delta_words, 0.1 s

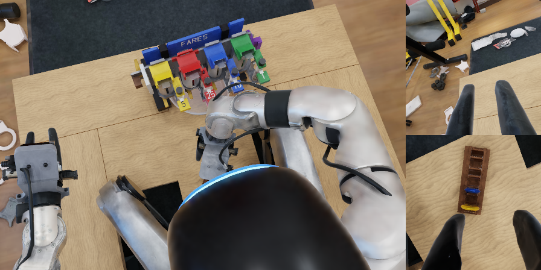R 18 695 109, -11 94 -31, -98 -6 18, 44. L -276 517 114, -28 26 92, 90 39 16, 20. Camera 942, 0 97 22, 100 0 0

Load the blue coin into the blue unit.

R right 6 down 9 near 6 tipnear 2 cw 3 tipright 1 open 1 L right 0 tipaway 0 open 1
